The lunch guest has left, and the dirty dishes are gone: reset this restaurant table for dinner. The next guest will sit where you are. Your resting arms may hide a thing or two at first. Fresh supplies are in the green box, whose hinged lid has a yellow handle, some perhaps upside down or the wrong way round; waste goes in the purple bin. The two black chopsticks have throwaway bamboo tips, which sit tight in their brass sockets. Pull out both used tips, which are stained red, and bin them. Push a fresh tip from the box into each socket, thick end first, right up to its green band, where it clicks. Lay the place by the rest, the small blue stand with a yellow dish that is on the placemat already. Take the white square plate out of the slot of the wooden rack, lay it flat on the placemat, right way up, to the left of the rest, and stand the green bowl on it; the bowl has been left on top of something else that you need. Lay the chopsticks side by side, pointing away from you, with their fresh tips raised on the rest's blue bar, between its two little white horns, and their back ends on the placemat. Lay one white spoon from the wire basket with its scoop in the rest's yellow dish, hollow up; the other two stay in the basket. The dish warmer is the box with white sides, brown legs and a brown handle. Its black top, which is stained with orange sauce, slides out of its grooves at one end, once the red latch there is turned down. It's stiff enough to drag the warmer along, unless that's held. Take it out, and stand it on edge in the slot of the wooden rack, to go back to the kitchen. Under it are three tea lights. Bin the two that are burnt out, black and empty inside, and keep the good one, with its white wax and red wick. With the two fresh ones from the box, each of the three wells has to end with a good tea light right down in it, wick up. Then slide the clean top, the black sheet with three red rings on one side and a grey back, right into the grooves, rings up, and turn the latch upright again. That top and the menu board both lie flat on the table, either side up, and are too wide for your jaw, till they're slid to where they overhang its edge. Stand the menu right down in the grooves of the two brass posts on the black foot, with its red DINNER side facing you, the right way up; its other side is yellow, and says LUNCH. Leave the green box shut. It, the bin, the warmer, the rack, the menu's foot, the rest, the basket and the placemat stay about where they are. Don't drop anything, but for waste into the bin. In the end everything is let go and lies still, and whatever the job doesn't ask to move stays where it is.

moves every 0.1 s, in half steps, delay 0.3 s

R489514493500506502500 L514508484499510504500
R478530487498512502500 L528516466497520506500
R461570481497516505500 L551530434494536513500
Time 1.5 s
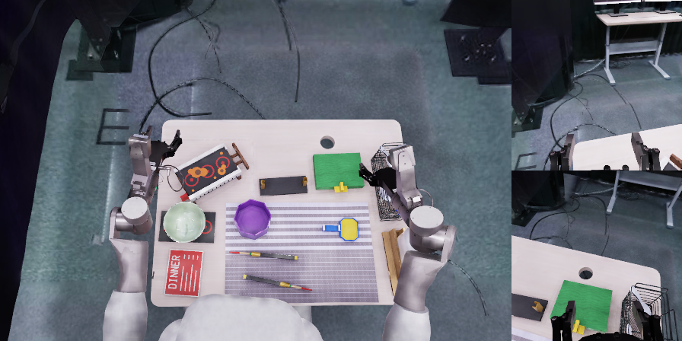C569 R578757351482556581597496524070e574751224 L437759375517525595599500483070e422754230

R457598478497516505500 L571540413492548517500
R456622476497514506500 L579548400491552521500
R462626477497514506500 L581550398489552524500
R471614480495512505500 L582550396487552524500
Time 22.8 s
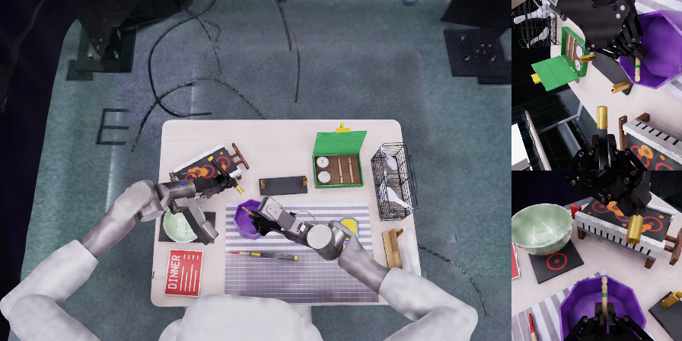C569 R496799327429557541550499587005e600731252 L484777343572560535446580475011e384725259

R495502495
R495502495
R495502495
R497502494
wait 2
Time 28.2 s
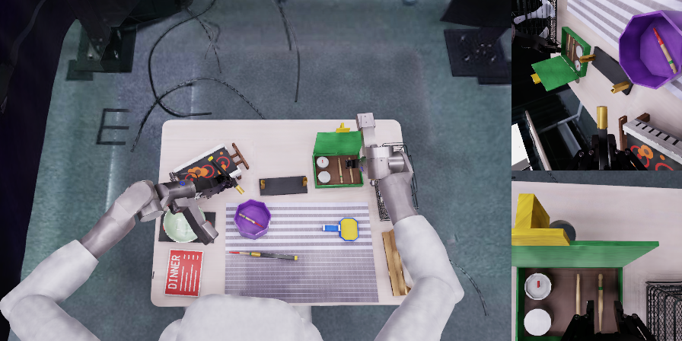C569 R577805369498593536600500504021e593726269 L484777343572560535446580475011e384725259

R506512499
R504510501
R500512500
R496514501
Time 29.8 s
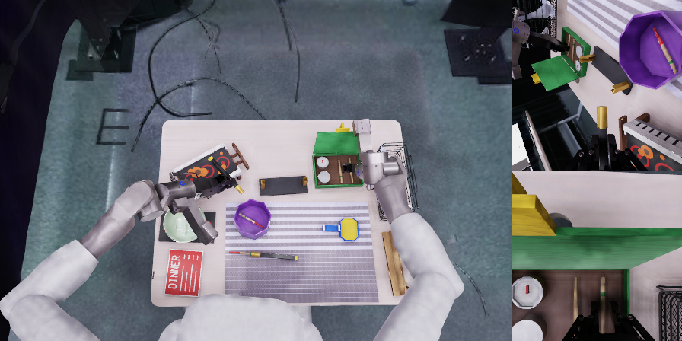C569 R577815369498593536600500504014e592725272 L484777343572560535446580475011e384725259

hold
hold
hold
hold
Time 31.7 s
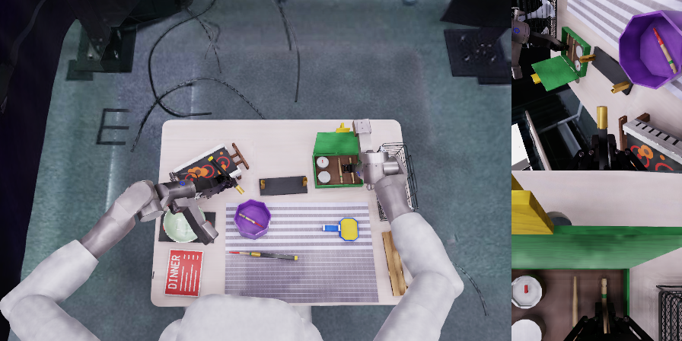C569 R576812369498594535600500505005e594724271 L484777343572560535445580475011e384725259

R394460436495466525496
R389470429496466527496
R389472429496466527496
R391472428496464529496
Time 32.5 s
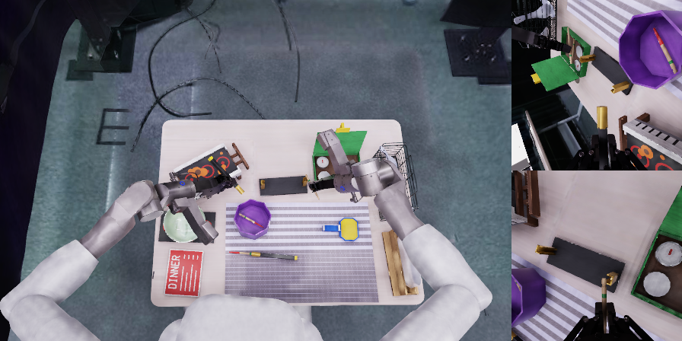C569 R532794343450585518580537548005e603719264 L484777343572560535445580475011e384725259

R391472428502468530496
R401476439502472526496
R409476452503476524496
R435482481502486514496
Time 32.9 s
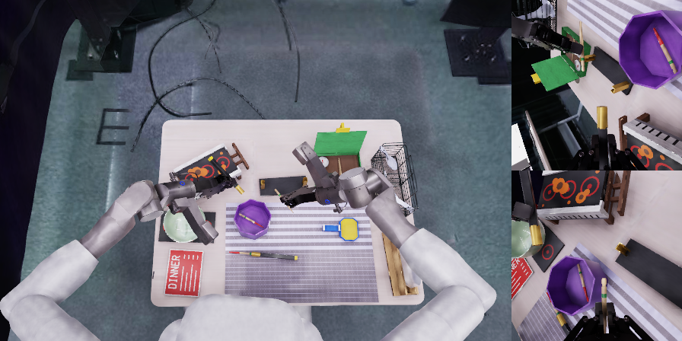C569 R513788331432573508560549563005e604719264 L484777343572560535445580475011e384725259

R456488504501496506496
R474490518e479516511
R484490514
R491494507
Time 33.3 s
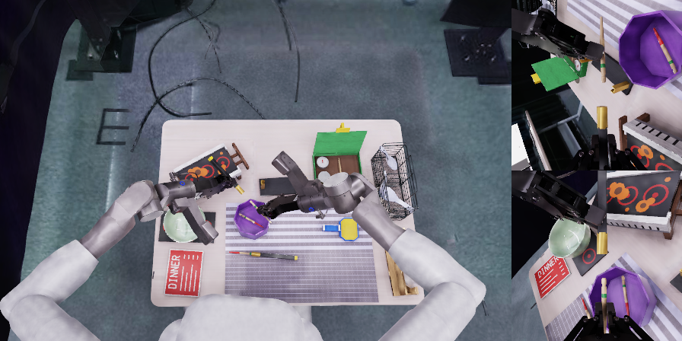C569 R499784326425566501548554570005e600721266 L484777343572560535445580475011e384725259

R494498501
R496498501
hold
hold
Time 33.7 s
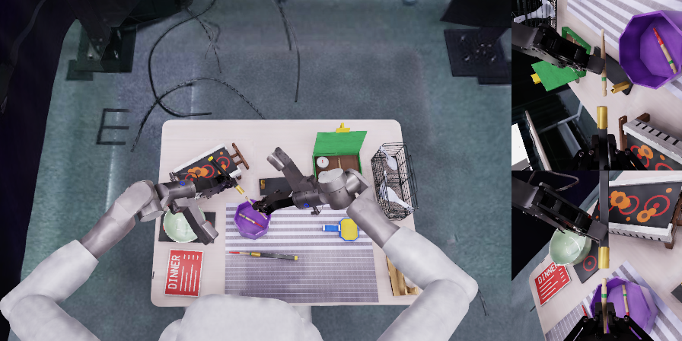C569 R498783328424565502548553570005e598723267 L484777343572560535445580475011e384725259

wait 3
R499496504
R499492508
R496492513
R494490513
R491492509
R491494509
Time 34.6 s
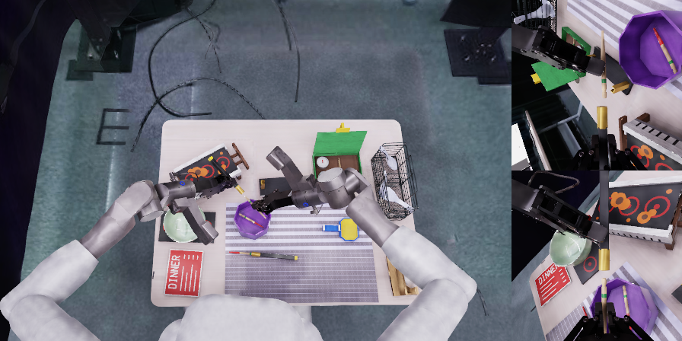C569 R497783329424565502548554570005e597723268 L484777343572560535445580475011e384725259

R491494511
R492492513
R491492511
R489492512
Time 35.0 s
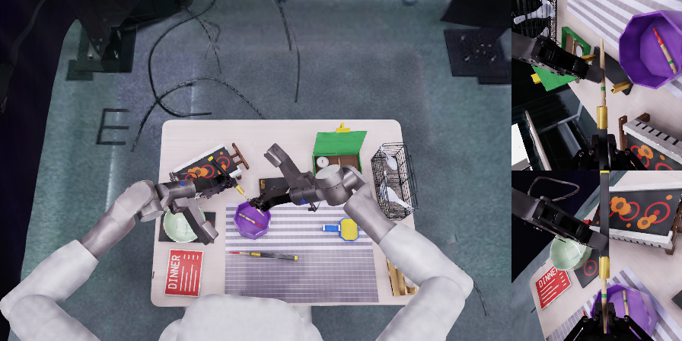C569 R495782331424565501548554570005e596723269 L484777344572560535445580475011e384725259

R491494511
R491494511
R489494512
R488492512
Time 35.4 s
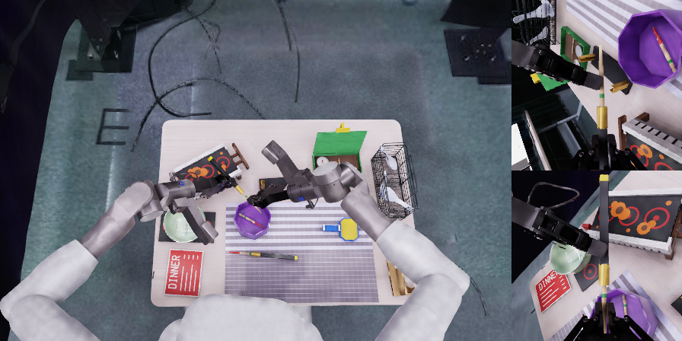C569 R494781332424565501548554570005e595723271 L484777344572560535445580475011e384725259

R493494509
R497496505
R499496504
R499496504
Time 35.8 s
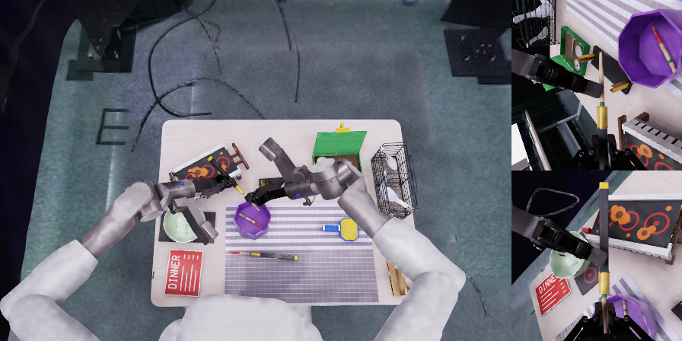C569 R492781334424565501548554569005e593724272 L484777344572560536445580475011e384725259

R499496504
R499496504
R499496504
R498496502
R498496502500500500520
R498498502500500500520
R498498502500500500516
L494504503
L494504503
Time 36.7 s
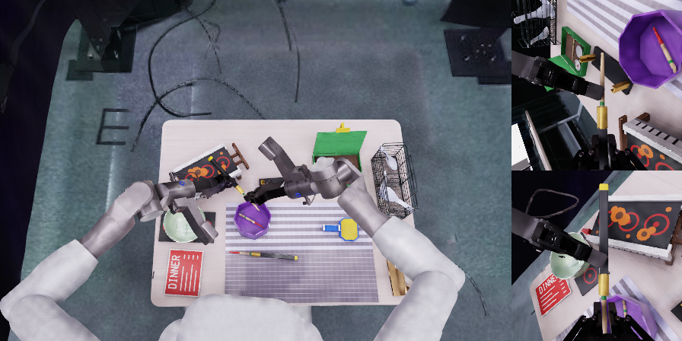C569 R492780334424565501548554570022e593723272 L485777343572559535446580476011e384725259

L494504503
L494504503
L494504503
L496502503
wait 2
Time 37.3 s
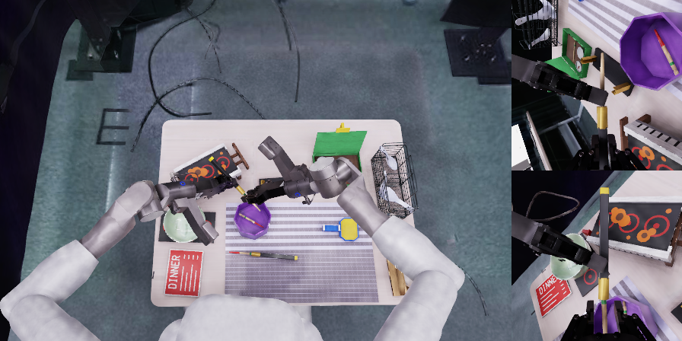C569 R492780334424565501548554570024e594723272 L484777343572559535446580476011e384725259

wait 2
R522490495
R541480488
R566478481509522505500
R577482473514542512500
R577504459515552518510
R565516459517558522510
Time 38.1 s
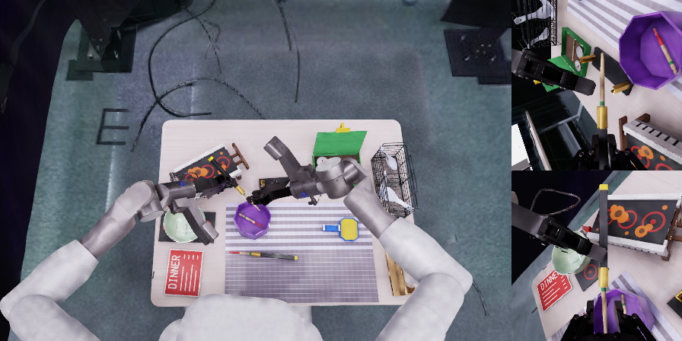C569 R498776334423564509551552569024e600721265 L484777343572560535446580476011e384725259

R558524452515558524507 L510498499491490493490
R555526448516556528500 L522496497482480484490
R554526452514552528500e506502414 L545492490470472472490
R550526455514548528500e491522422 L557490486461464465490
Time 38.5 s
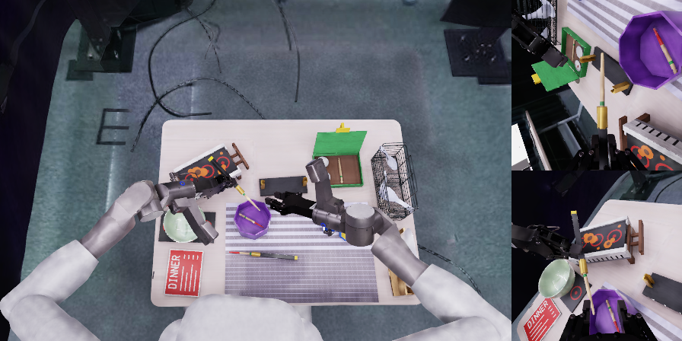C569 R513774331426546550568553551034e612719242 L484777344571560536447580472011e384726259

R536520465511536525500 L561490486457460464490
R522522471506524517500 L562490483456462462490
R512510484505514509500 L562488483458464459490
R504508487503508506500 L561488486458464459490
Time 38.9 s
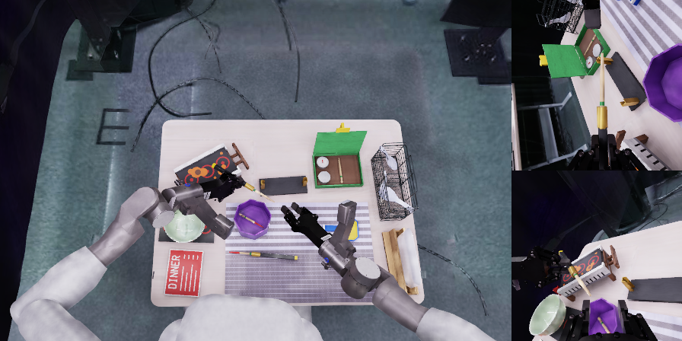C569 R524777324443522579571562534034e613720228 L494776343574553541482575437011e389733255

R501504492 L561488488456466458490
R499504494 L561486488455466456490
R497500496 L559488488455466456490
R497500496 L561488486454468456490
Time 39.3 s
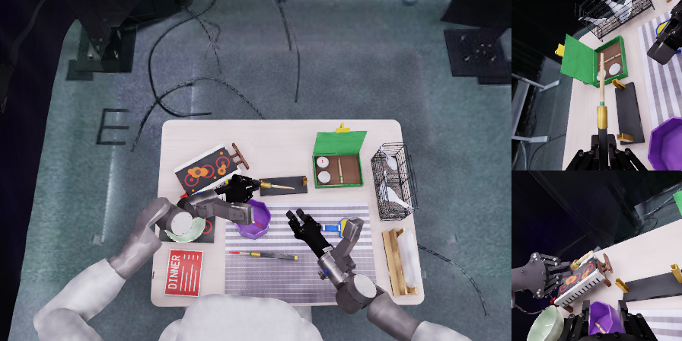C569 R525778323447518583570564531034e611722225 L505774341577545546520551416011e399742249

R497500496 L559486488454470456490
R497500496 L557484490455472454490
R497500496 L553488491457474455490
L549492491458476459490
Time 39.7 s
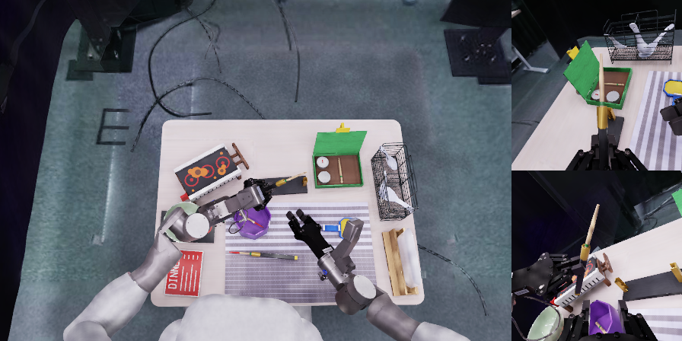C569 R525778323447518583570564531034e611722224 L515772339578538550548516414011e411750243

L537492493470482470490
L528494496479488477490
L516496498486492486490
L510498499493494491490
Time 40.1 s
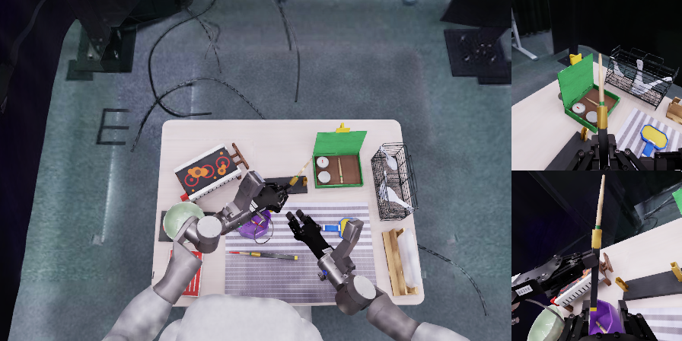C569 R525778322446518582570564531034e611722224 L524770338579530554561476424011e425755235

L508496499497498494490e497500505
L506496499e491498507
L502496500
L502494500
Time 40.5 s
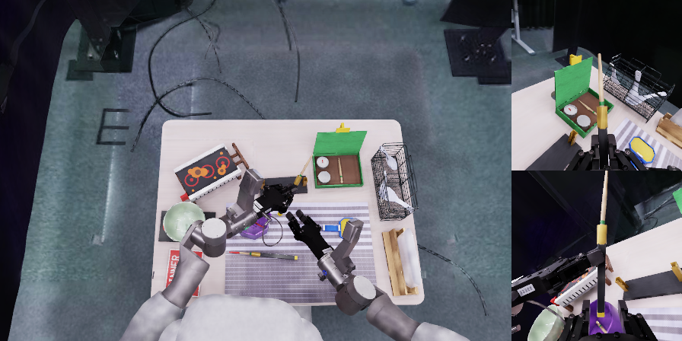C569 R525778322446518582570564531034e611722224 L526770337579529555562469428011e429755233

L502496500
L502494500
L502494500
L502494500
L504494499
L504494499
L502496500
L502496502
L502496502
L502496500
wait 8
R490504516
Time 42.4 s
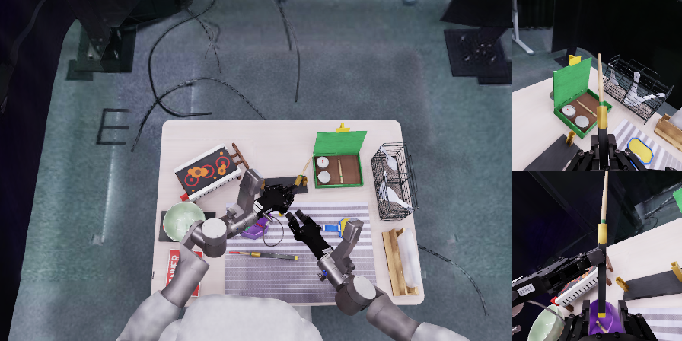C569 R525778322446518582570564531034e610723225 L526770337579529554561469427011e428755234

R480506529
R477504540500502500489
R479504539502502500489
R486502528502502500493
R493502519
R497502510
